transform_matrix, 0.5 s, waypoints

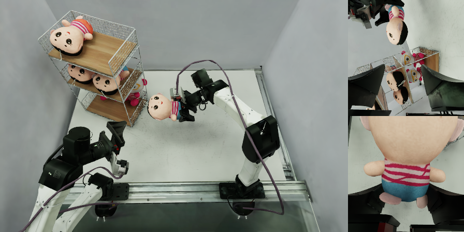R 325 -29 187, -2 77 -64, 99 10 8, 78. L 165 195 296, 54 -69 -48, -34 34 -88, 86. Camera -156 7 968, 51 -1 -86, -1 -100 0
right matrix: -0.123 0.992 -0.022 0.325 0.631 0.095 0.770 -0.029 0.766 0.081 -0.638 0.187; gripper: 0.078
left matrix: -0.771 -0.336 0.541 0.165 -0.635 0.343 -0.692 0.195 0.047 -0.877 -0.478 0.296; gripper: 0.086

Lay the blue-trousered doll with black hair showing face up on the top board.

right matrix: -0.374 0.894 -0.247 0.271 0.376 0.389 0.841 0.005 0.848 0.222 -0.482 0.212; gripper: 0.038
left matrix: -0.839 -0.275 0.469 0.168 -0.543 0.472 -0.694 0.178 -0.031 -0.837 -0.546 0.327
